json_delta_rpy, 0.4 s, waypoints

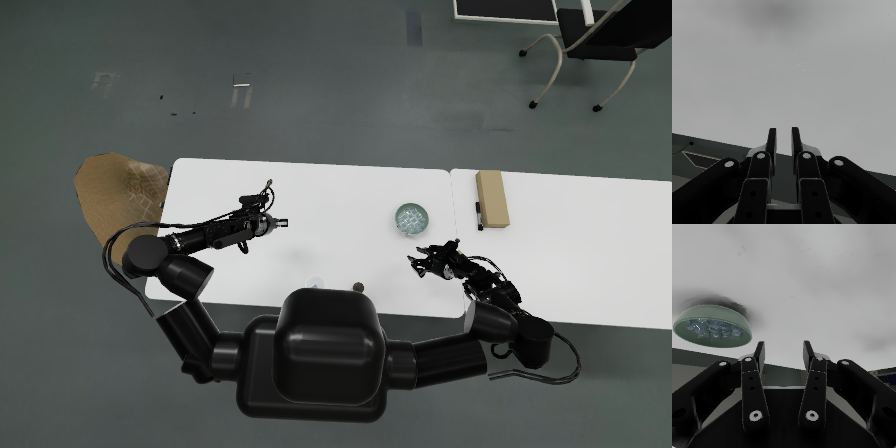R 344 -322 113, 47 51 -72, -70 71 4, 45. L 417 168 176, 38 -20 -90, 1 98 -21, 16. Camera 42 -32 1212, 34 0 -94, 4 -100 2

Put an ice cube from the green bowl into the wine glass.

{"right": {"position": {"x": 115.5, "y": -79.5, "z": -16.3}, "rotation": {"roll": -7.4, "pitch": 5.2, "yaw": -18.2}, "grip": 0.38}, "left": {"position": {"x": 0.1, "y": 0.1, "z": 0.0}, "grip": 0.18}}
